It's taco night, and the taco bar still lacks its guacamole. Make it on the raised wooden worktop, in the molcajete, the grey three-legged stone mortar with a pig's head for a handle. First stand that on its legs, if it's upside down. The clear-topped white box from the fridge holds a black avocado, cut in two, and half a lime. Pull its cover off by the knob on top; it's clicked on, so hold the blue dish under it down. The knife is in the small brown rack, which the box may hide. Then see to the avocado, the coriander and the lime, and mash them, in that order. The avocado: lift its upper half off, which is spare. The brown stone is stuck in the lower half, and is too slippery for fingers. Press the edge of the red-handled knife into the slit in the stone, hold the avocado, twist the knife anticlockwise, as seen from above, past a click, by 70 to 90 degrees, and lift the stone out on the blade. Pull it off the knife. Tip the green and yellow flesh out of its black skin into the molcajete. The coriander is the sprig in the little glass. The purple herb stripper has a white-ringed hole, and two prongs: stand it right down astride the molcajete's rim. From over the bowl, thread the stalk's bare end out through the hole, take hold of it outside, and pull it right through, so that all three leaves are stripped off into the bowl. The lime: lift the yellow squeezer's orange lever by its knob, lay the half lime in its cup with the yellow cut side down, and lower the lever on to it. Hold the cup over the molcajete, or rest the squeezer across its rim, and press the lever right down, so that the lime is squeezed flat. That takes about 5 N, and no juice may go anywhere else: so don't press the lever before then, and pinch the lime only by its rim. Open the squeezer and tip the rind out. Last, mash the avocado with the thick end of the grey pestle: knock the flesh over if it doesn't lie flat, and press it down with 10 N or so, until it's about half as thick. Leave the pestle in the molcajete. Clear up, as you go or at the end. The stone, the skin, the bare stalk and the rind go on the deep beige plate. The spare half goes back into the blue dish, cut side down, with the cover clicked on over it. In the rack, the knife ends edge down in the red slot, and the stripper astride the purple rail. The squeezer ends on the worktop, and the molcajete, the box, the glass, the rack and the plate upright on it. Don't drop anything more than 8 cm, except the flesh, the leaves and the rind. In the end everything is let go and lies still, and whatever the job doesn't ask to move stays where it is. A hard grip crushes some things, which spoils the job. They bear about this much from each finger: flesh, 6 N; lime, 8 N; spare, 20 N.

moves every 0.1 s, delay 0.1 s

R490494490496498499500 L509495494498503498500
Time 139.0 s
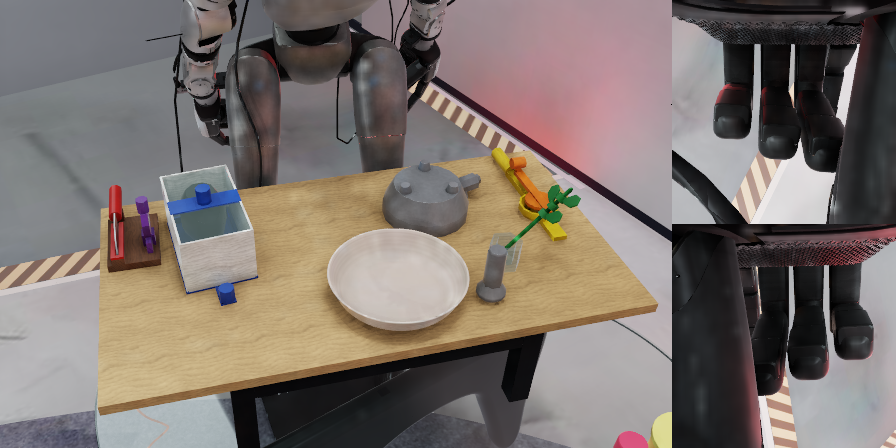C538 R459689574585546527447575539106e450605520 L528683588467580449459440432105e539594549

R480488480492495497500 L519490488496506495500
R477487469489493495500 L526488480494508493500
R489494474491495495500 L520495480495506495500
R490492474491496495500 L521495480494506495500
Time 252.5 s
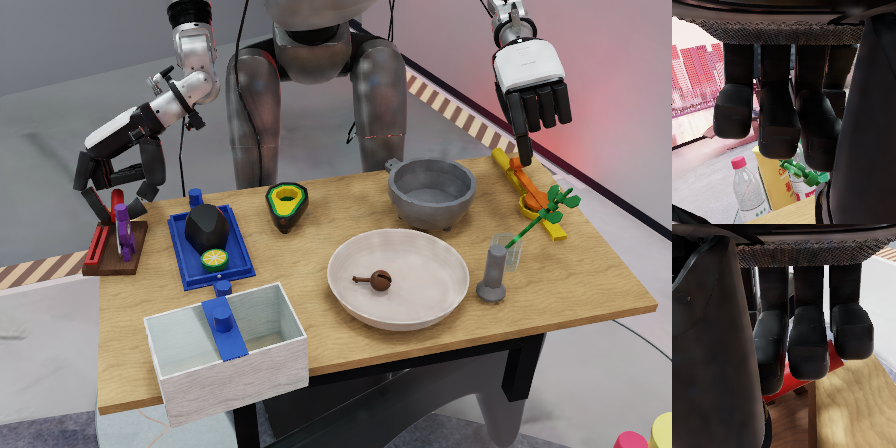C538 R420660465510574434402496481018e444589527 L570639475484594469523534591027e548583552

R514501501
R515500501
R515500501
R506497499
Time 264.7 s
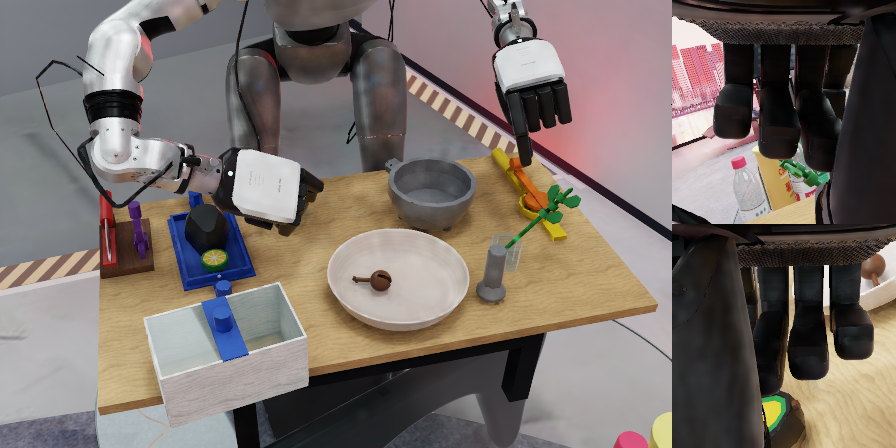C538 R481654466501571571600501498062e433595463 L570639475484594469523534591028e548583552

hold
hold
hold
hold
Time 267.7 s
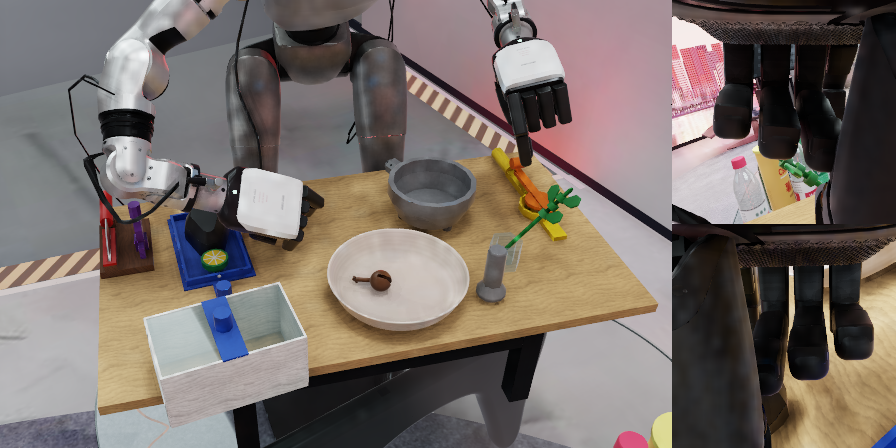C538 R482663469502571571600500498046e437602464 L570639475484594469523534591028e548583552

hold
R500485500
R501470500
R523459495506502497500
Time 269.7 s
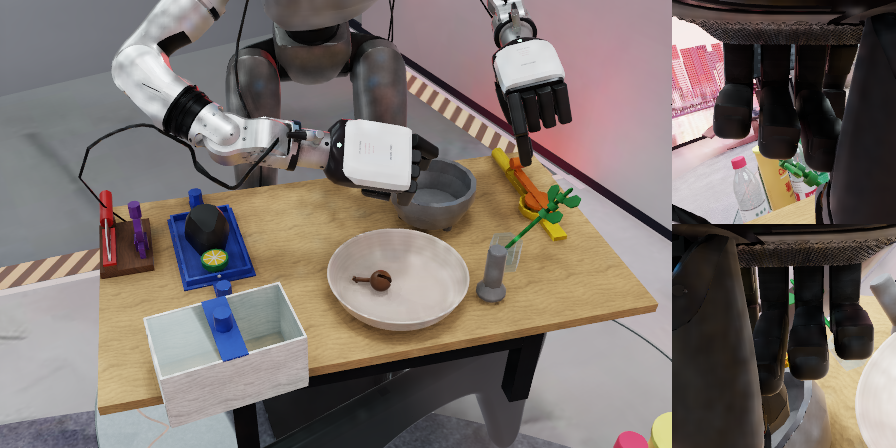C538 R525642468525570567597479487046e440602460 L570639475484594469523534591028e548583552

R529486504475503488500
R527487505475503488500
R522489505476502487500
R518490505476501486500
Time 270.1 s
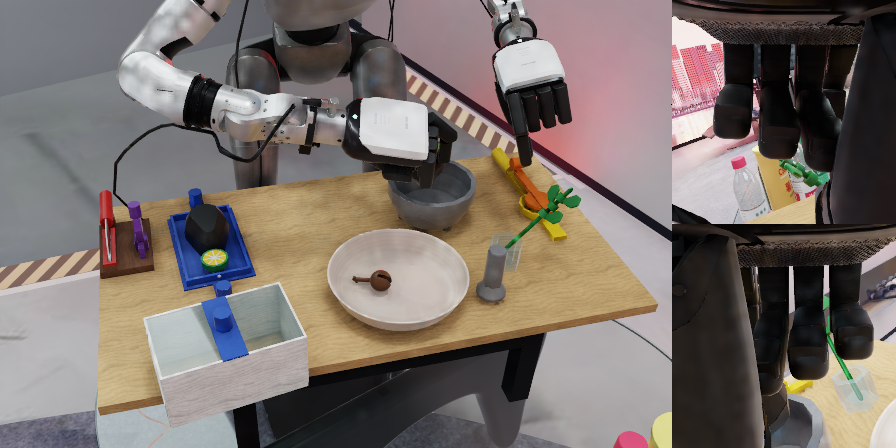C538 R533642470534583543594466491046e440606465 L570639475484594469523534591028e548583552

R513489505478498484500
R510488504479497482500
R508487504480496481500
R505489504480496481500
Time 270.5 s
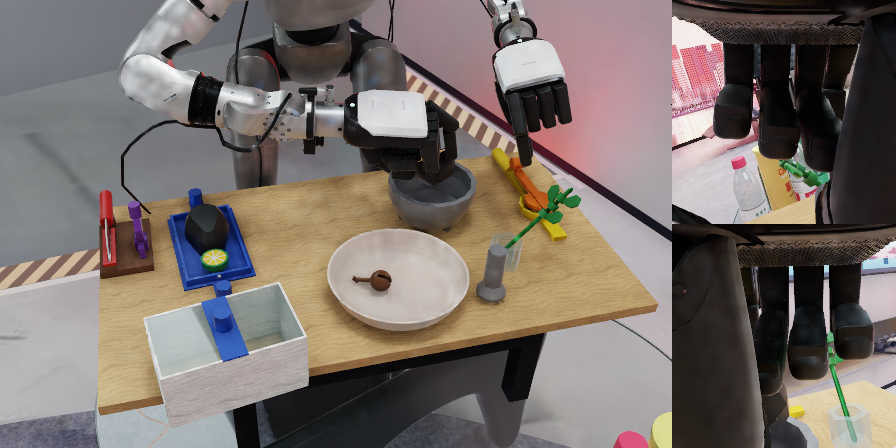C538 R535642471546585523588452502046e439607469 L570639475484594469523534591028e548583552

R504489504480495481500
R504488505480495481500
R504488506481495481500
R504488506482495481500
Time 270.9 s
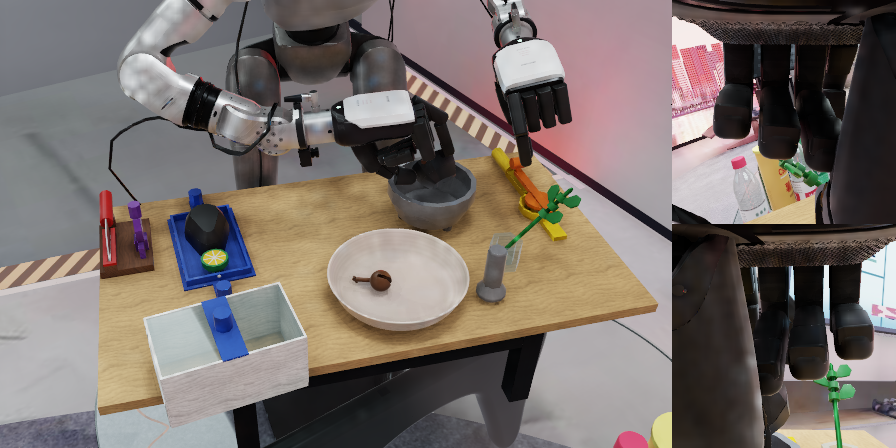C538 R535641472558581510579441516046e438608472 L570639475484594469523534591028e548583552

R503489506481495481500
R503489507481495482500
R502490507481495482500
R502490507482495482500
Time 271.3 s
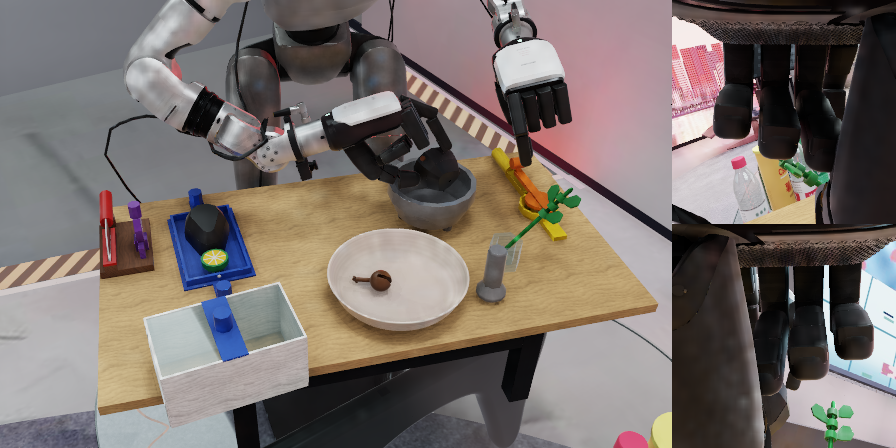C538 R535641473572570496567433533046e440610474 L570639475484594469523534591028e548583552

R501491507482495482500
R501491508482495482500
R501491508481495482500
R500491508481494482500e517509495
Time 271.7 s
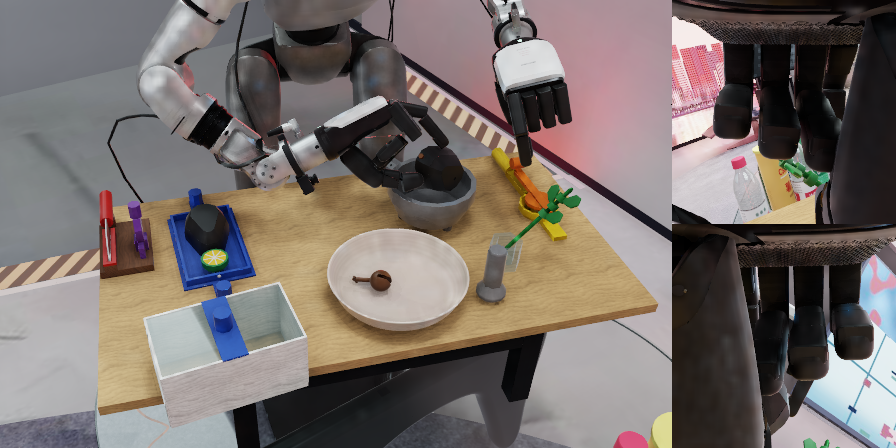C538 R534641473583554486553431549046e443614476 L570639475484594469523534591028e548583552

R500492509480494484500e516507492
R499493511479495486500
R500494512480496488500
R500495512478495489500
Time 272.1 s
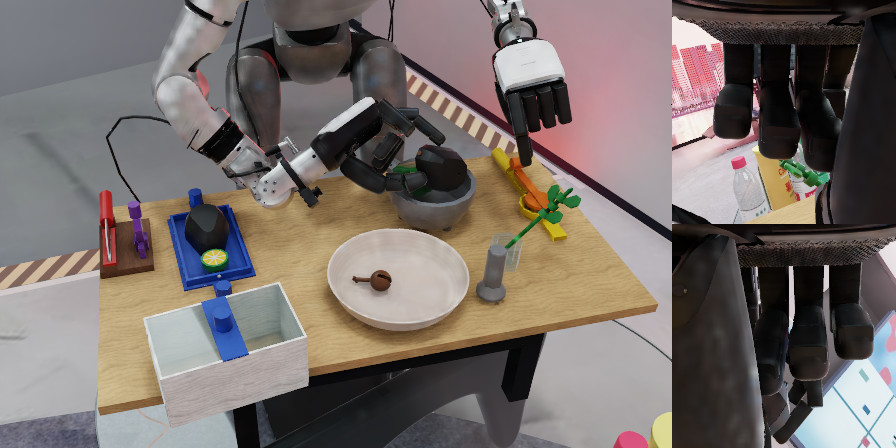C538 R534640474591535478540439568046e449617475 L570639475484594469523534591028e548583552

R500495511477496491500e512503492
R499496511477496492500e511501489
R499495513477496492500
R499498510478497492500
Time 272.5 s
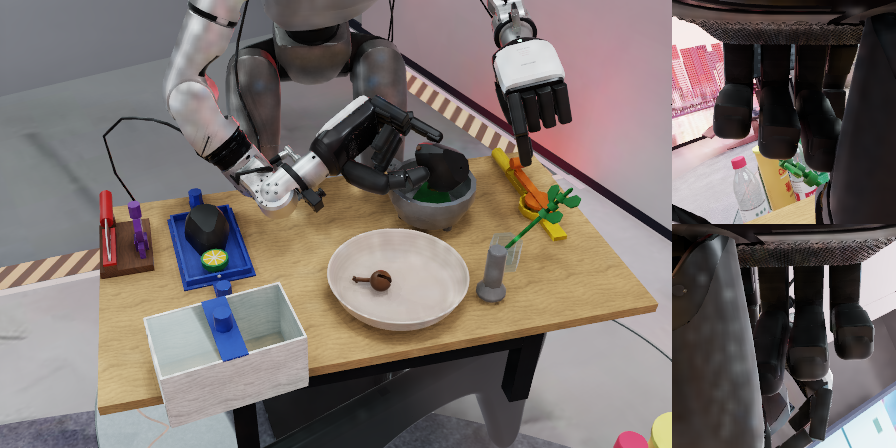C538 R534640475594522474534454582046e452618473 L570639475484594469523534591028e548583552

R500497511477496492500
R500497513477496492500
R499497512485496495500
R500497510493497497500
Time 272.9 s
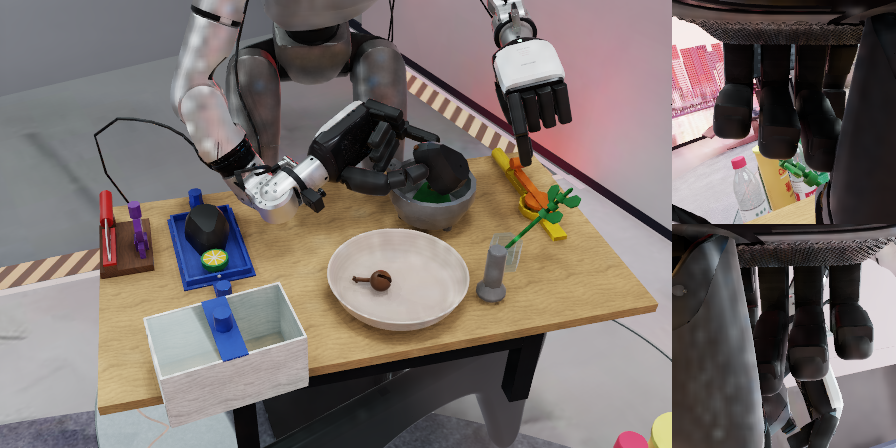C538 R533640476595507471530476592046e456618470 L570639475484594469523534591029e548583552

R501496509498497498500
R501496507499497498500
R501496507499497498500
R501496506500497498500
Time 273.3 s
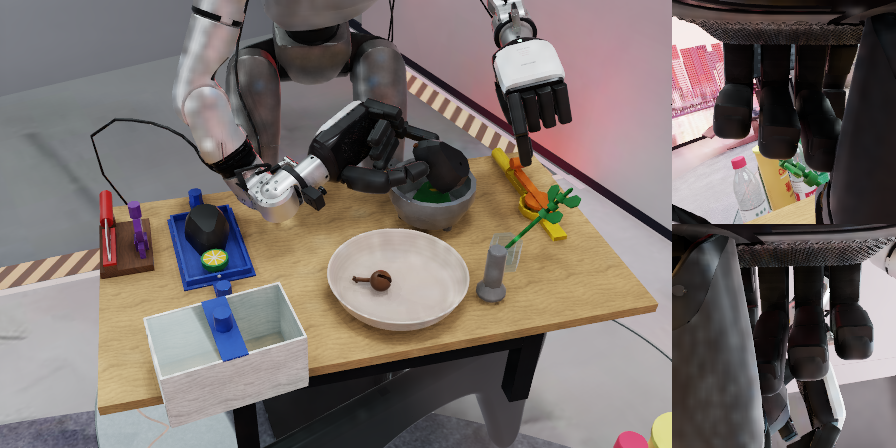C538 R533640477596506472529477593046e456618470 L570639475484594469523534591029e548583552

R500497504
R500498502
hold
hold
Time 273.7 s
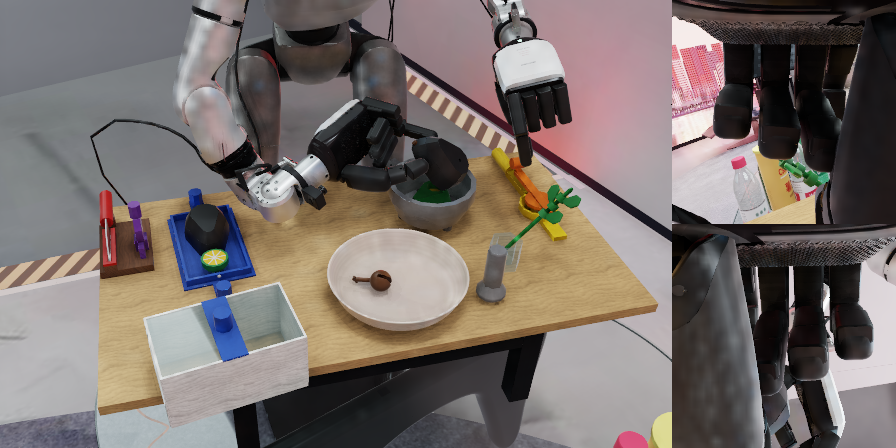C538 R533640478596505474527477594046e457618470 L570639475484594469523534591029e548583552

hold
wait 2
R501498499507501502500
R501496498515501504500
R502493499521501505500
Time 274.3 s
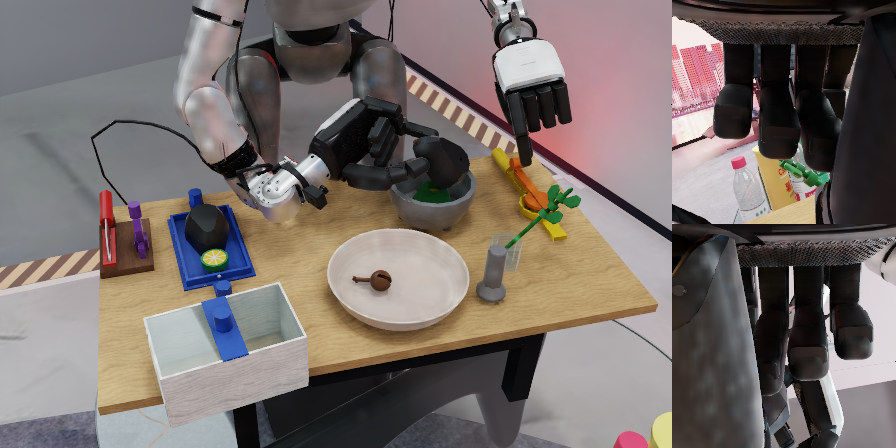C538 R534639478596507474527473592046e456618469 L570639475484594469523534591029e548583552

R501493499523500506500
R501493499524500506500e492491488
R501493499524500506500e493491487
R500494499524501506500
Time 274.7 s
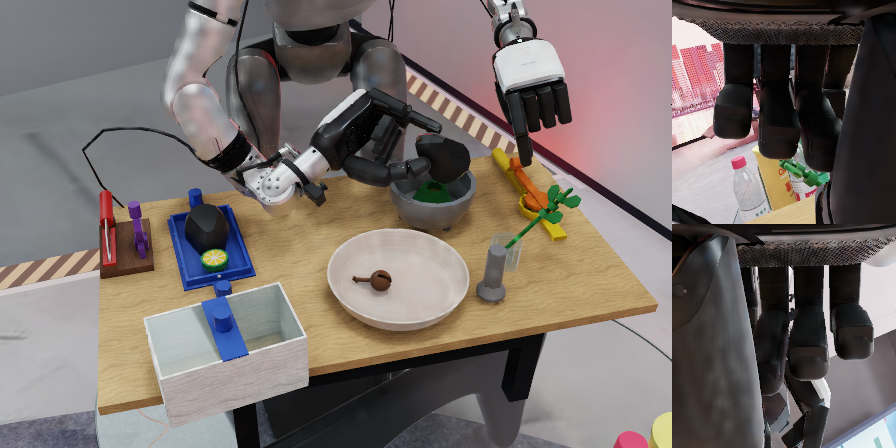C538 R534636476595520476531453583046e453615467 L570639475484594469523534591029e548583552

R499495499524502506500
R498494495522505504500
R497494491521508504500
R494496486519513503500
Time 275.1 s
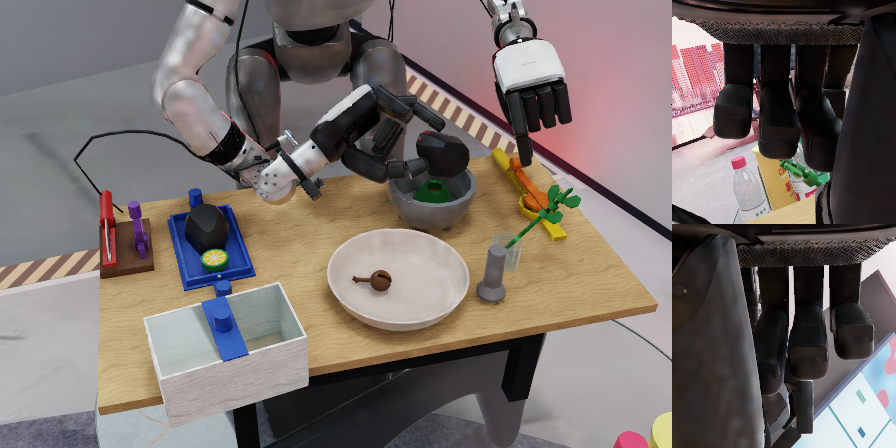C538 R534635474591534478540434563046e449613466 L570639475484594469523534591029e548583552

R493496482516516502500
R493496479514518501500
R492495477512518501500
R492496477513517500500
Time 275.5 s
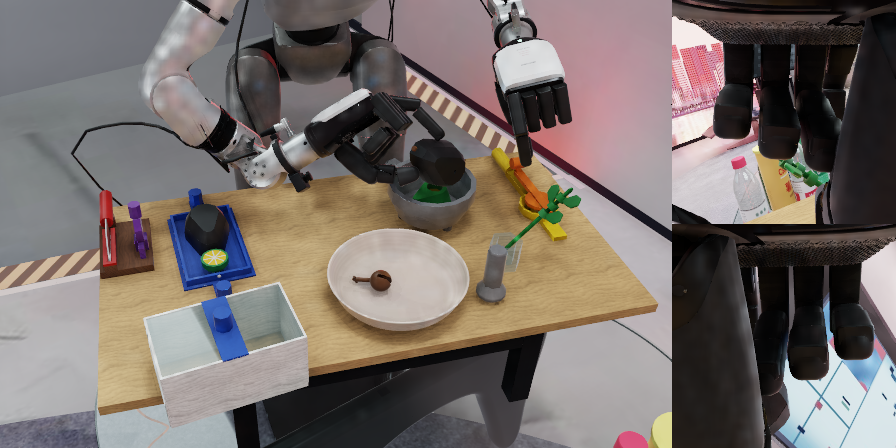C538 R531635467584544467554426539046e445612469 L570639475484594469523534591029e548583552

R492497477514517500500
R493498477514516500500
R493497477515516500500
R493498478515515499500
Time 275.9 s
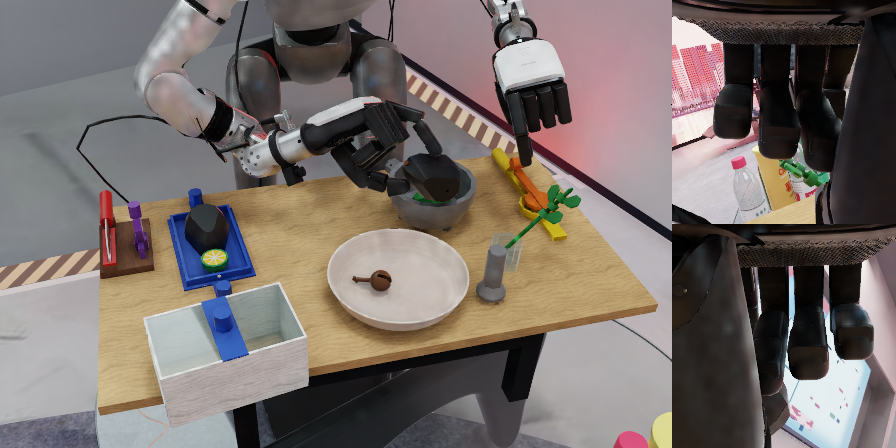C538 R529636459575553460561422513046e443612472 L570639475484594469523534591029e548583552

R493498478516514499500
R494499478516513499500
R495498479517512498500
R495499479518512499500
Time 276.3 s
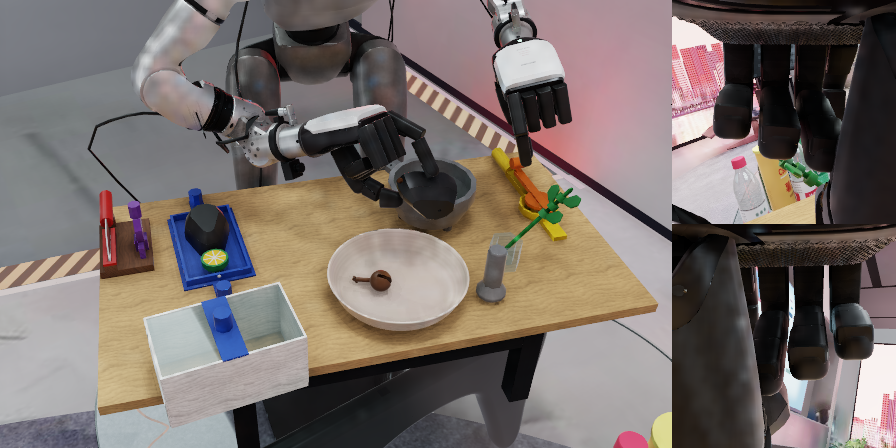C538 R526638451567562460562423485046e442612474 L570639475484594469523534591029e548583552

R495499478518511499500
R496498478518509499500
R497498478519508498500
R498498478519506498500
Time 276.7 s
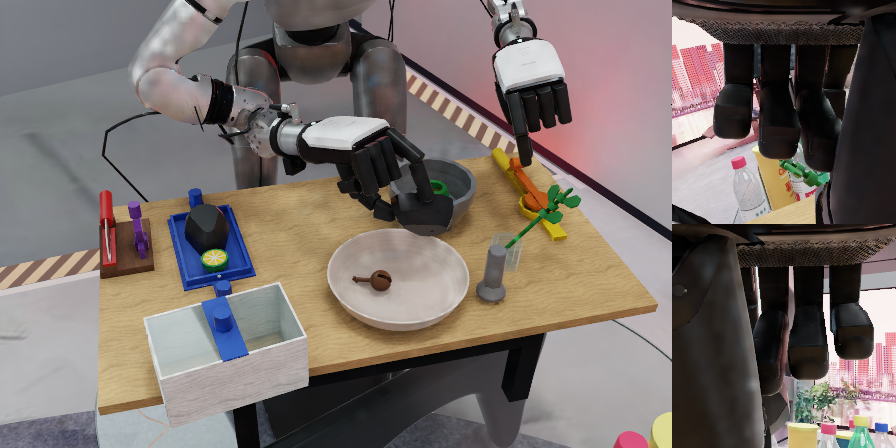C538 R524641443561573468560432458046e441611473 L570639475484594469523534591029e548583552

R499498478519505499500
R500498478519503500500
R502498478520502500500
R503497478520501500500
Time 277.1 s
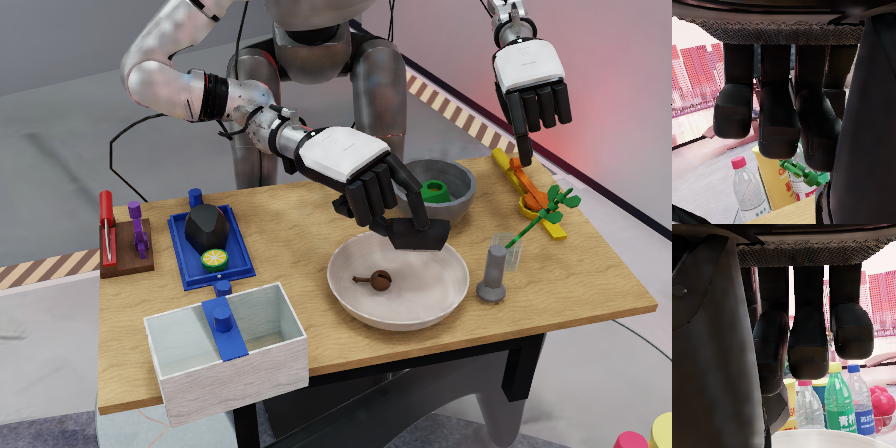C538 R523644437557580482558445440046e440608469 L570639475484594469523534591029e548583552

R504497479520500501500
R504498479519498502500
R505498479518496503500
R505499479517494505500
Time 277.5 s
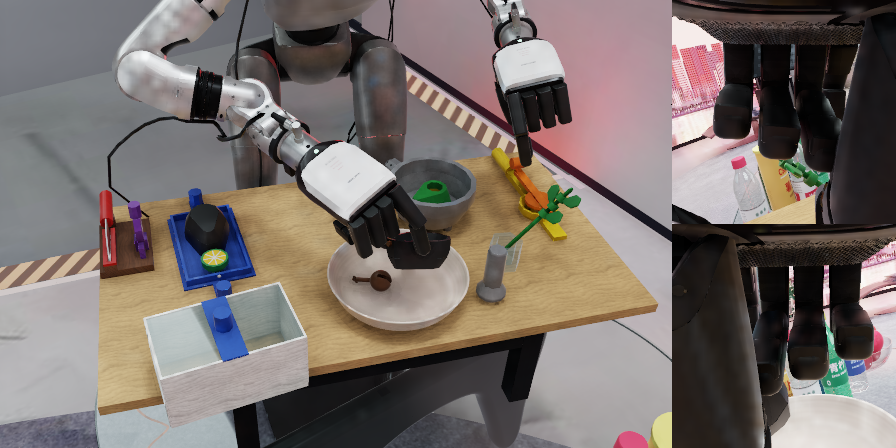C538 R523648431553585505561467428046e440603463 L570639475484594469523534591029e548583552

R504501479517494506500
R504503479516493507500e512494483
R504503479515492508500
R504503481510494506500
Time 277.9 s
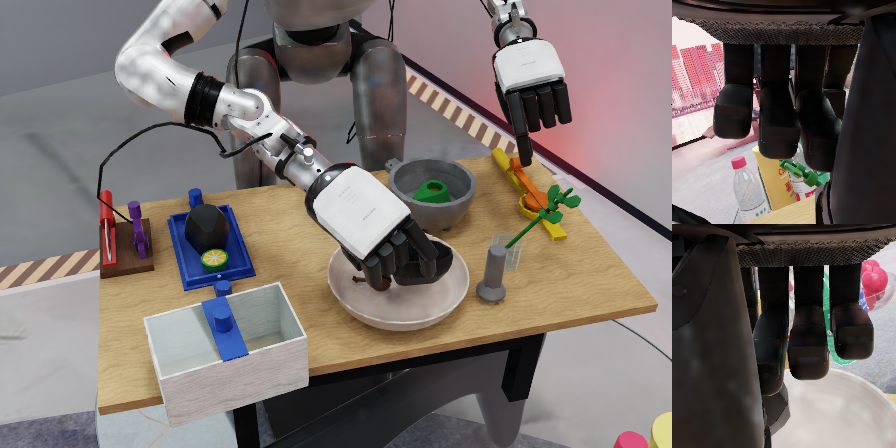C538 R524652427543585530569491428046e443600457 L570639475484594469523534591029e548583552

R502504484505496503500
R501503487502498501500
R501501489
R502498489
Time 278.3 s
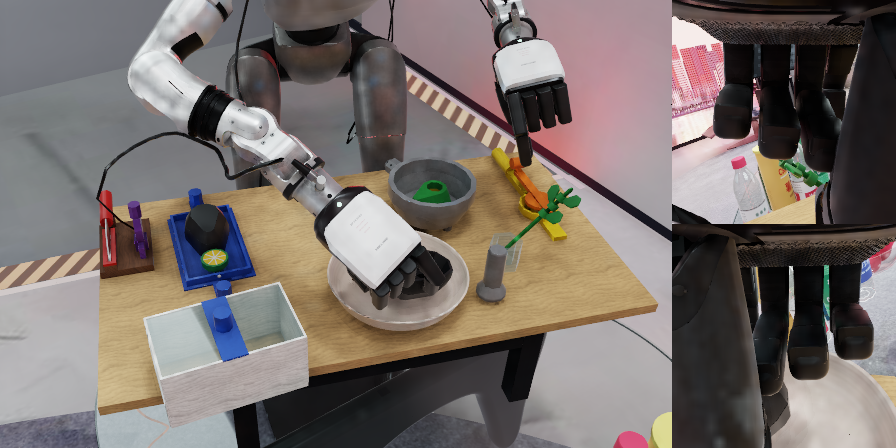C538 R525657425536584541573503431046e447601454 L570639475484594469523534591029e548583552

R503497489496501498500
R503495488496501498500
R502495488495501498500
R501497489496500498500
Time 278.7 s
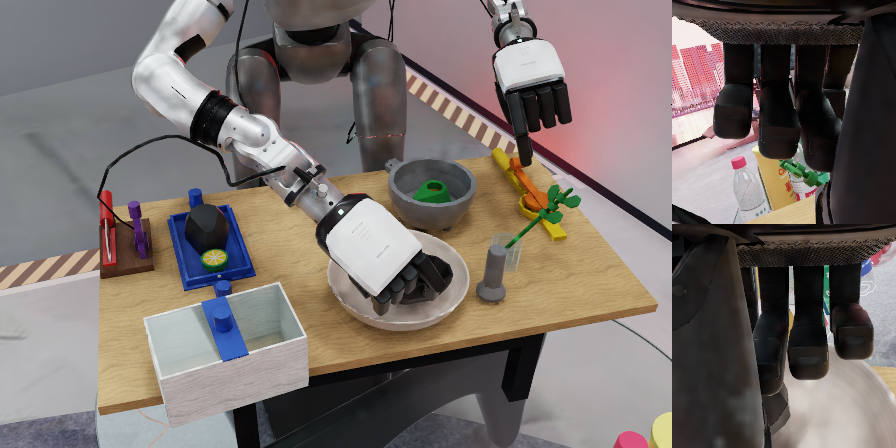C538 R525658425536583542573503431046e448602454 L570639475484594469523534591029e548583552

R501496489496501498528
R500496490497501499528
R501494491497500499512
R501492490496500499506
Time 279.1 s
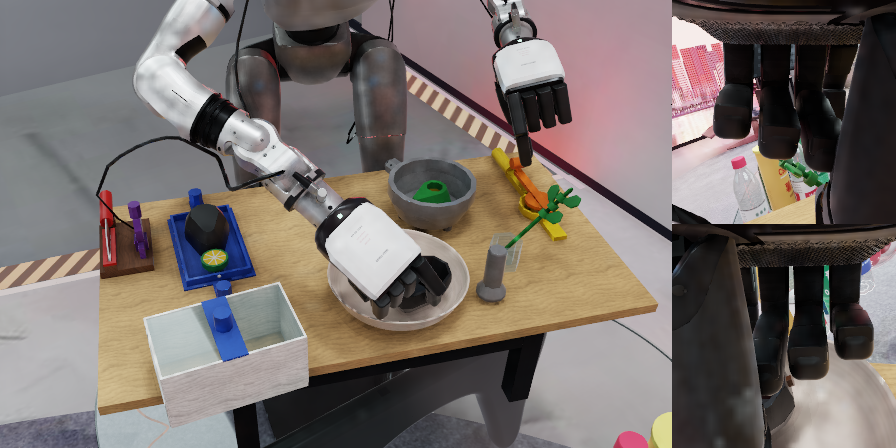C538 R525660425536583542573503431054e448602454 L570639475484594469523534591029e548583552

R501491489496500499505
R501490489496501499505
R501491490497501499505
R501493492497501498505
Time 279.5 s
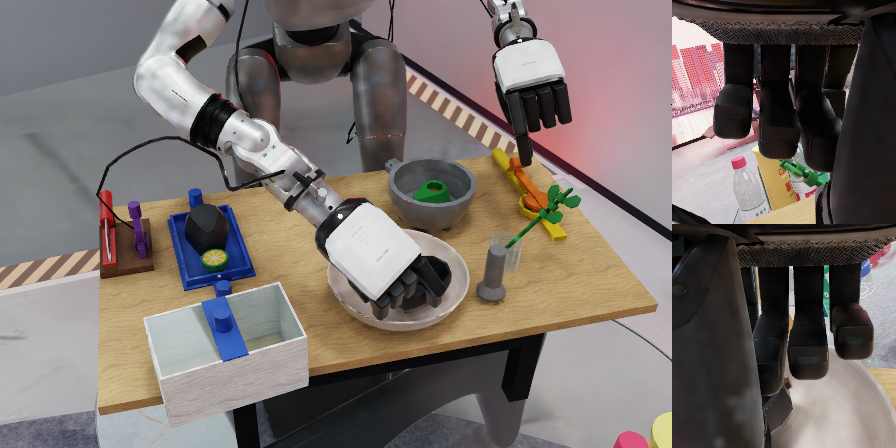C538 R525659424536584540572502431055e448602454 L570639475484594469523534591029e548583552

R500496495498500499505
R501498497499500499505
R499501499500500500505
R499501499500501501505
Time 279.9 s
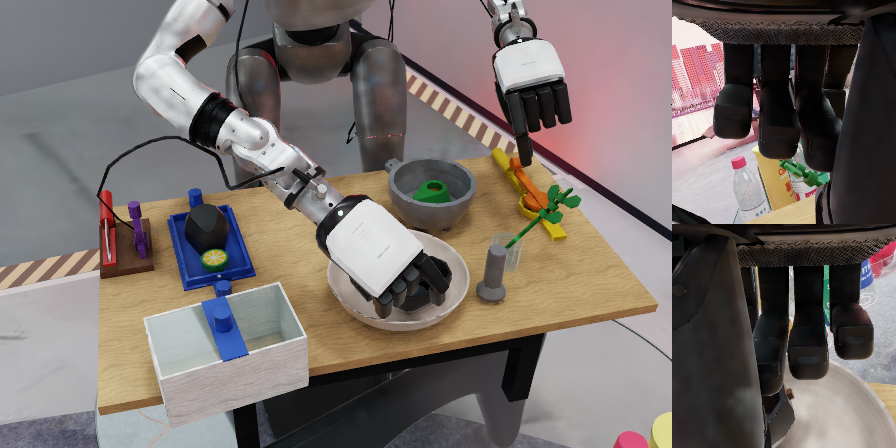C538 R525658423537584539572500431055e448602454 L570639475484594469523534591029e548583552

R500500500500500500505
R500500500500500500505
R501500501500499500505
R500500500500500500505
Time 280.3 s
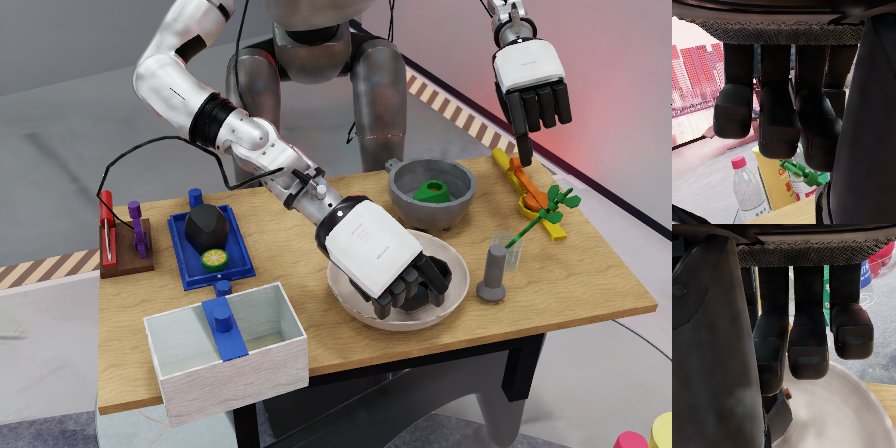C538 R526658423537584539572500431055e448602454 L570639475484594469523534591029e548583552

R500500500500500500505
R500501501500500500505
R500501501500500500505
R498485499500500500505
R496470498500500500505
R495463499499504498505
R496465502498508496505
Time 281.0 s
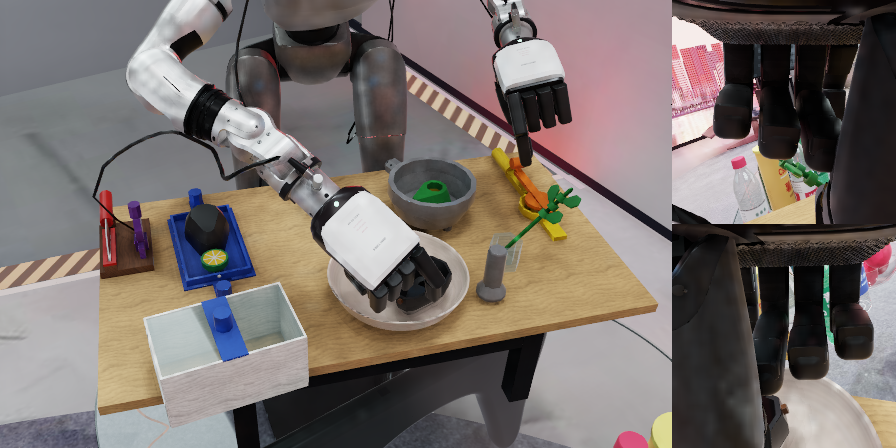C538 R524651421537585537572499430055e445600454 L570639475484594469523534591029e548583552

R495477506495514493505
R494488507493518492505
R493493507491520491505
R491493504490520491505
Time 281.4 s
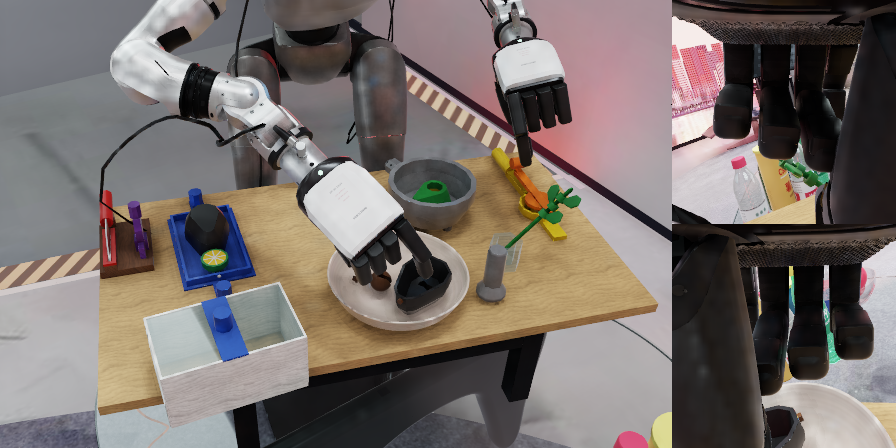C538 R521647425549583525557491418055e441600459 L570639475484594469523534591029e548583552

R489492505490520491500
R488492505491520490500
R486493506491520490496
R485494506491520490500
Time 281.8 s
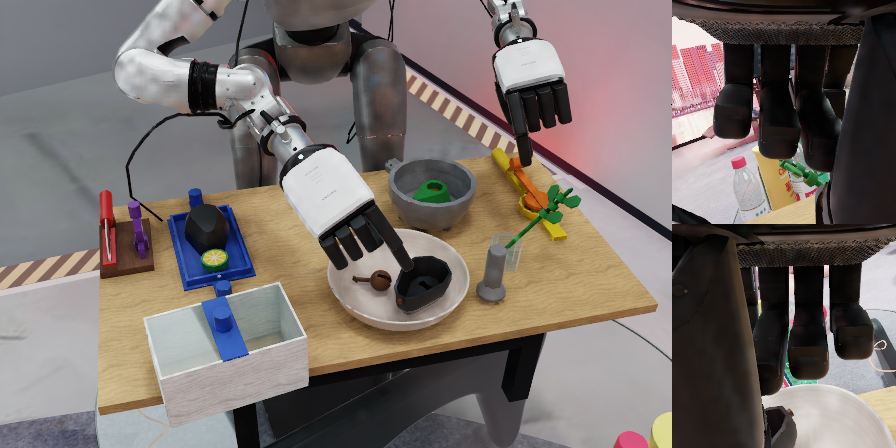C538 R517646428560579508537481409055e439605467 L570639475484594469523534591029e548583552

R483494508492520490492
R481494509493520490493
R478494511494520490492
R478494512494519489495
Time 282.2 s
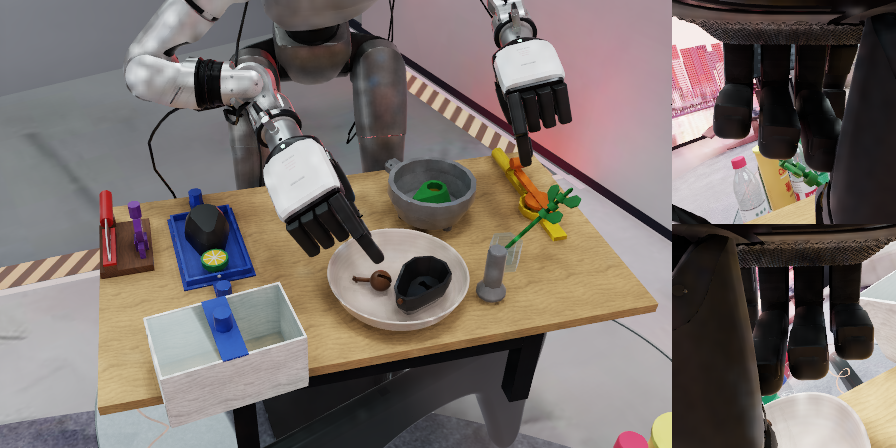C538 R510646431568572485510471405052e438611480 L570639475484594469523534591029e548583552

R475496514495519490500
R474497516497519490500e500498543
R473497518498519489500e500494542
R471497518498518489500
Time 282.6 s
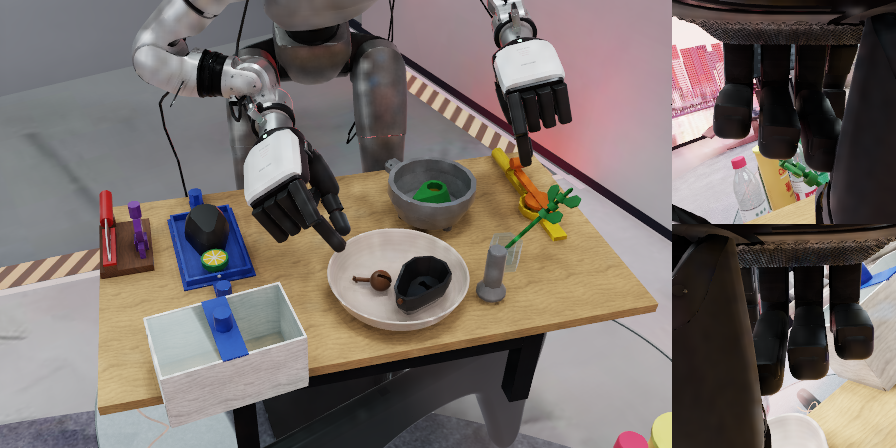C538 R499645435569562462478468408048e438611495 L570639475484594469523534591029e548583552

R469497519499518489500
R468498520501518488500
R466500522503518488500e502482537
R465501522504517489500e503480538
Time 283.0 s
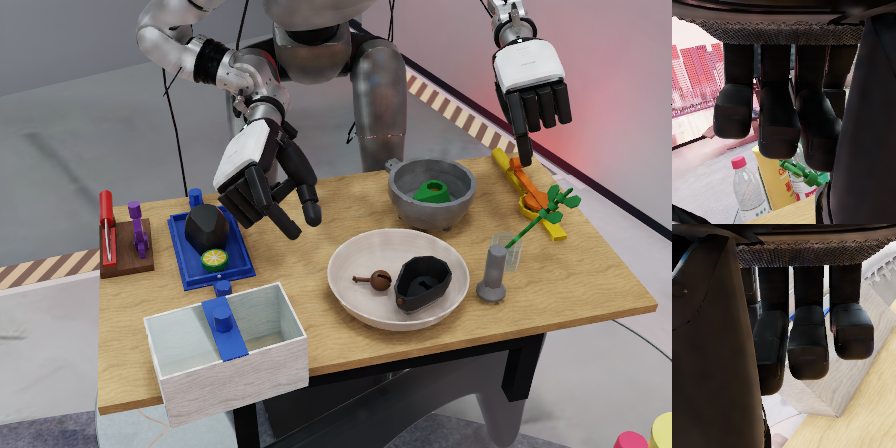C538 R488644438566554447456469415048e437607504 L570639475484594469523534591029e548583552

R476499517502512493500
R478498515502510493500
R473500518504512493500
R473502519506512493500e506479526
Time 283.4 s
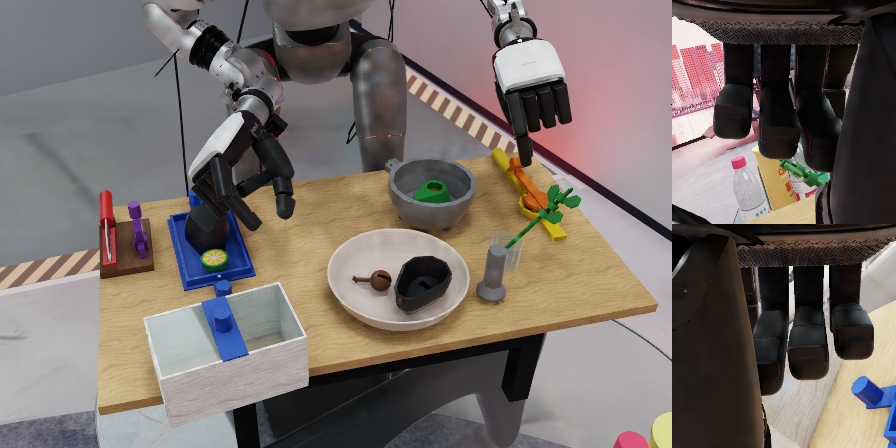C538 R476643442559549436439475425048e438602513 L570639475484594469523534591029e548583552

R472503519506512493500e509478528
R469501518505512494500
R471500517505510494500
R469502518507512494500
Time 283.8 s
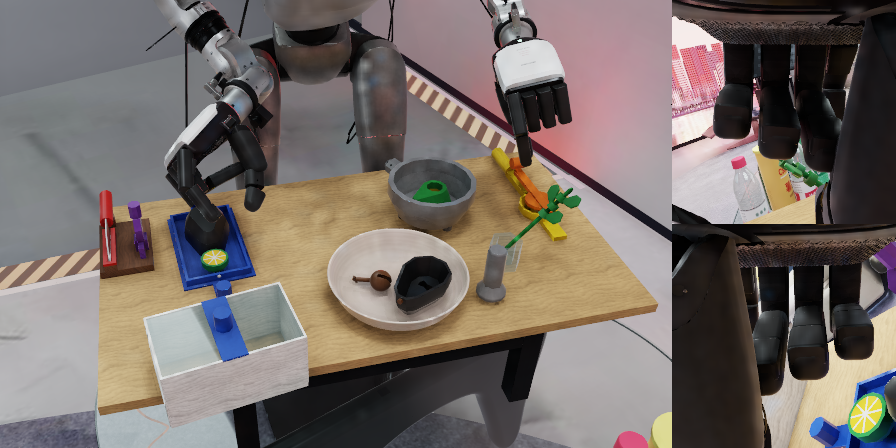C538 R464643446551548429426481435048e440596521 L570639475484594469523534591029e548583552

R466502519507513494500e507476518
R463501519507514494500e508475518
R462501518507513495500
R464502517508512496500
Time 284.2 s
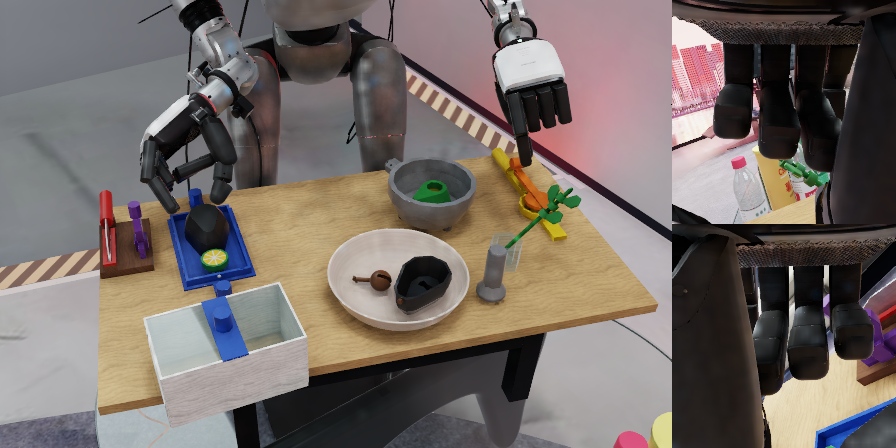C538 R451643450541550424416489447048e441589525 L570639475484594469523534591029e548583552

R465502518508512496500
R475503515507509497500
R479503514506507497500
R481504514506506498500e502486505
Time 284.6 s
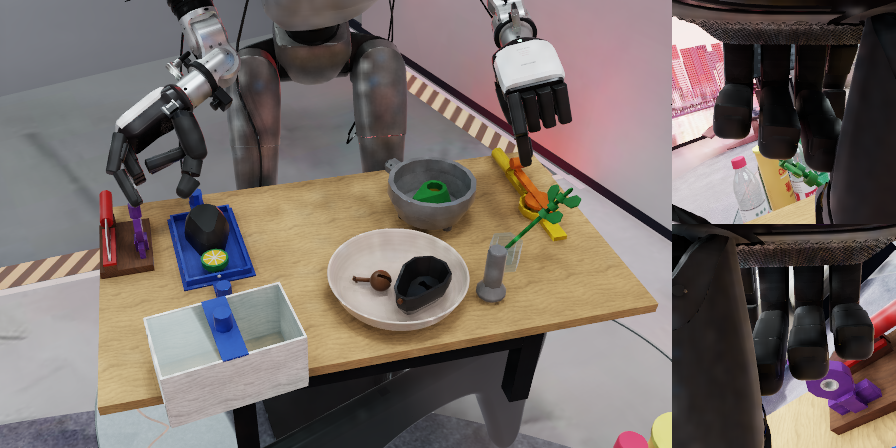C538 R438643453533552421409494458048e440583526 L570639475484594469523534591029e548583552

R481504515507506498500e503486505
R485503514506506498500
R487504514506505499500
R490504513506504499500
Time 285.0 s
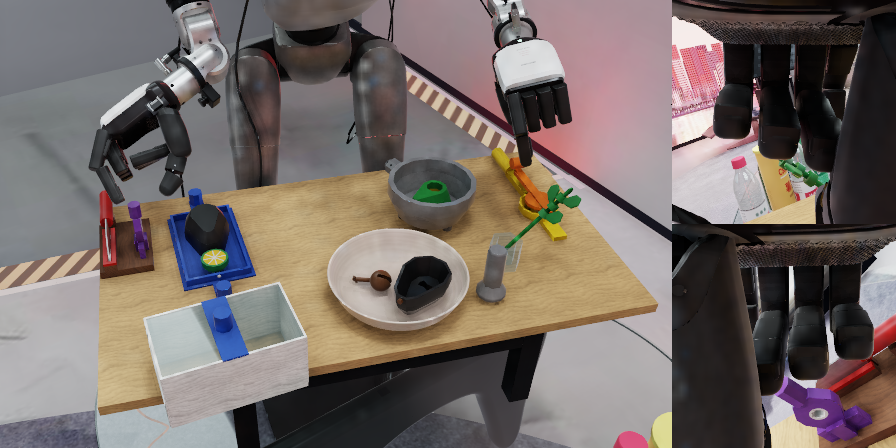C538 R433643454529554421407496463048e440581527 L570639475484594469523534591029e548583552

R491505513506503499500
R491505513505503499500
R492505513505503499500
R492504513505503500500
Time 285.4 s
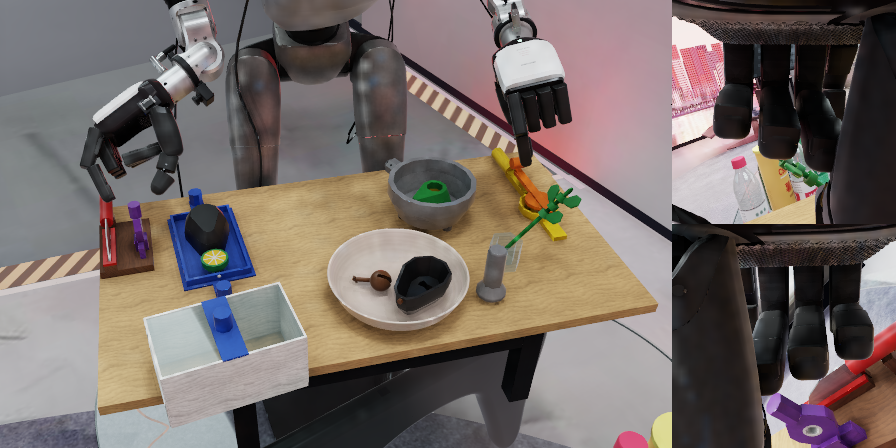C538 R430643455527555421406498467048e439580527 L570639475484594469523534591029e548583552

R494505513506502500500
R497504511505501500500
R499504511505500500500
R500504511504500500500
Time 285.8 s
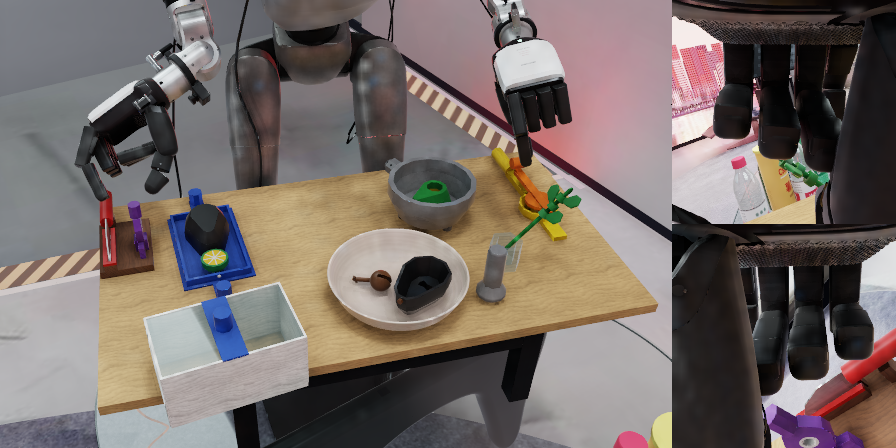C538 R428643455525556421405498469048e439579527 L570639475484594469523534591029e548583552

R500505511504500500500
R500505511504500500500
R500504509504500500500
R501503506
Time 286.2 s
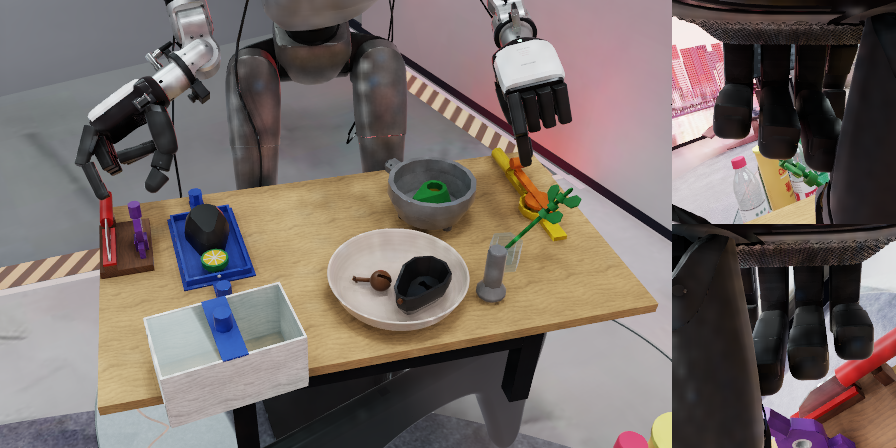C538 R428643458525558422405499469047e439578527 L570639475484594469523534591029e548583552

R501502503
hold
hold
hold
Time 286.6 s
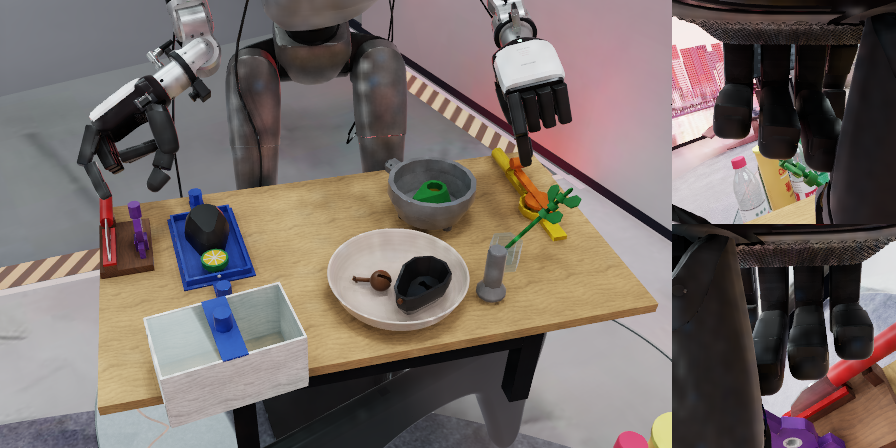C538 R428644458525559423405499469047e439578527 L570639475484594469523534591029e548583552

hold
R501505497
R501510495
R501510495
R500509497
R500508497502501501500
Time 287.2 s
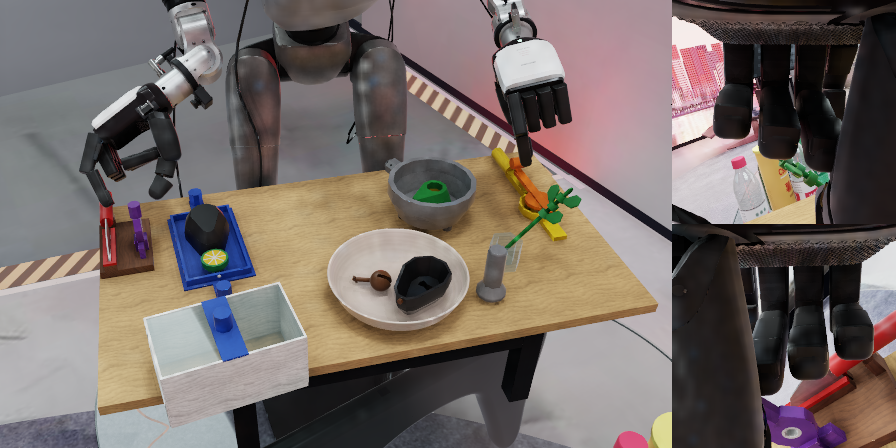C538 R429646456525558423405499468047e439582526 L570639475484594469523534591029e548583552

R500509496
R500508497
R501507496
R501507495
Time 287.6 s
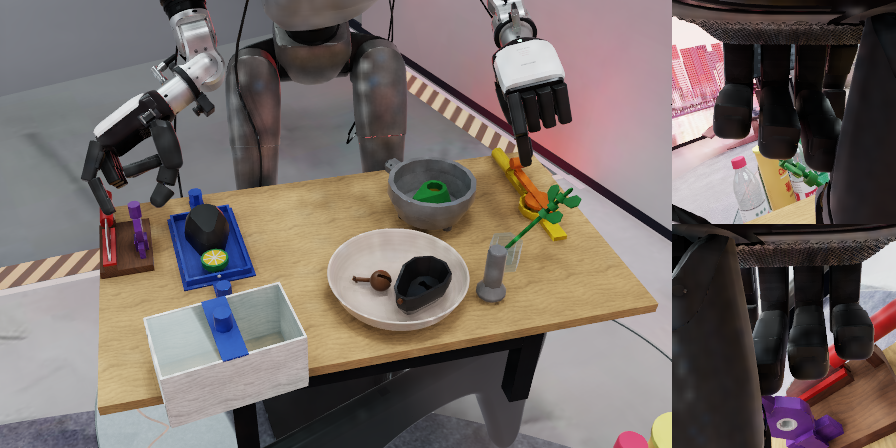C538 R429649455525559423405499469047e439584525 L570639475484594469523534591030e548583552

R501506495
R500503498501500500460
R499501500500500500460
R499500499500500500485
